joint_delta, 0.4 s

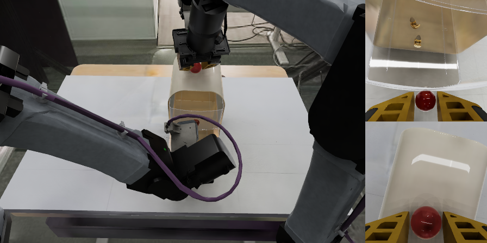R joints 31 99 99 -66 8 18, 355 -85 230, 42 8 -91, 20 -98 1, 27. L joints -73 107 57 -10 -38 -67, 218 -84 54, 71 -19 -68, -2 -97 25, 17. Camera -127 -63 559, 68 1 -73, 2 -100 0

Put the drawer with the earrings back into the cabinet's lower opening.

R500500500500500500473 L500501500504503500483
